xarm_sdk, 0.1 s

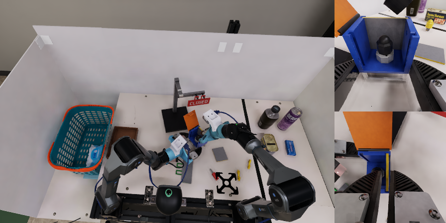R 323 -125 125, 42 33 -85, 61 -79 0, 13. L 303 -73 44, 58 -75 -32, -79 -62 0, 80. Camera -142 44 952, 57 2 -82, 6 -100 1
right.set_servo_cartesian([323.3, -125.3, 125.3, -180.0, -32.1, 37.8])
right.set_gripper_position(116)
left.set_servo_cartesian([303.1, -73.2, 44.2, -180.0, -71.3, -52.0])
left.set_gripper_position(707)

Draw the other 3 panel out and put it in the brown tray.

right.set_servo_cartesian([325.7, -123.8, 121.1, -180.1, -32.1, 37.7])
left.set_servo_cartesian([303.1, -73.3, 44.3, -180.0, -71.3, -51.9])
left.set_gripper_position(344)
